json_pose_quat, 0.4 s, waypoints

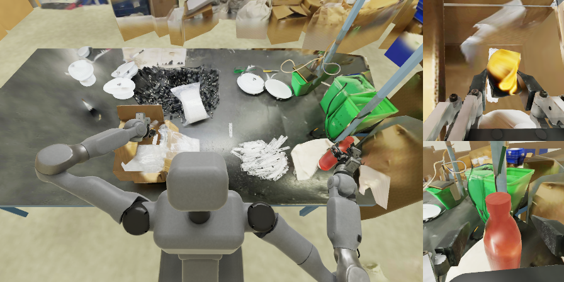R 379 -720 287, 82 -49 -31, -51 -86 -1, 84. L 544 306 120, 50 -1 -87, -2 -100 0, 35. Camera -194 -23 1252, 52 -2 -85, 0 -100 2
{"right": {"position": [0.379, -0.720, 0.287], "rotation": [0.154, 0.779, -0.216, 0.568], "gripper": 0.084}, "left": {"position": [0.544, 0.306, 0.120], "rotation": [0.004, 0.966, -0.007, 0.257], "gripper": 0.035}}

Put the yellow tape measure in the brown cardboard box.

{"right": {"position": [0.412, -0.742, 0.274], "rotation": [0.155, 0.781, -0.215, 0.565], "gripper": 0.064}, "left": {"position": [0.554, 0.311, 0.067], "rotation": [0.001, 0.972, -0.004, 0.234], "gripper": 0.019}}
